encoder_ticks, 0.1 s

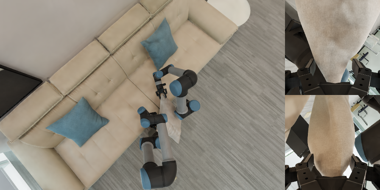R joints -194 -57 111 -62 -75 43, 282 -116 78, -86 48 -14, -45 -62 65, 62. L joints -219 -107 131 -63 -121 29, 107 171 206, -84 1 -54, -44 -60 67, 64. Camera 303 196 1428, 12 -12 -98, -71 -70 0
-154,1401,3308,1341,1196,2539,62,-443,833,3541,1327,668,2382,64

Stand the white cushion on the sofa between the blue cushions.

-100,1436,3171,1464,1218,2570,24,-336,913,3424,1421,712,2467,26
